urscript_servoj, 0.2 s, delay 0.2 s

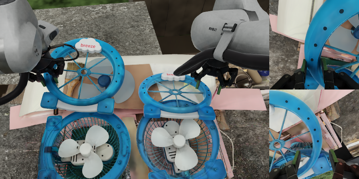R joints -4 14 6 -115 1 113 32, 514 -257 204, -28 4 -96, -47 -88 11, 61. L joints -19 11 18 -119 -2 131 -10, 584 276 230, 4 3 -100, 22 -98 -2, 31. Camera 126 37 892, 51 -5 -86, -10 -99 0
servoj([-0.0635, 0.2474, 0.1017, -2.0123, 0.0209, 1.9710, 0.5638]) # right
rq_move(72) # right
servoj([-0.3251, 0.1947, 0.3215, -2.0767, -0.0417, 2.2940, -0.1720]) # left
rq_move(163) # left

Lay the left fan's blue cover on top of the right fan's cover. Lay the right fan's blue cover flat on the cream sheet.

servoj([-0.0509, 0.2552, 0.0946, -2.1008, -0.0135, 2.0276, 0.5992]) # right
rq_move(83) # right
servoj([-0.3512, 0.2636, 0.3312, -1.9911, -0.0498, 2.2576, -0.3800]) # left
rq_move(255) # left
